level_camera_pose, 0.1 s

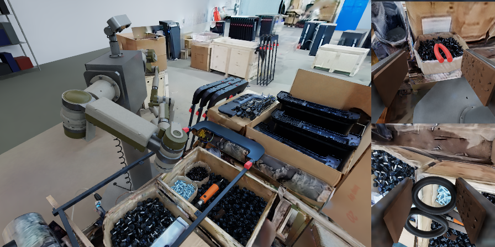R -117 690 688, -17 94 -29, 59 33 74, 42. L -107 804 1009, 52 46 -72, -80 -3 -60, 60. Camera 1002, 0 56 83, 100 0 0
R471673422483594471559533574042 L473701502552546428420497440060

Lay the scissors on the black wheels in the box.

R474671421486594470560532574000 L473701502552546428420497440058
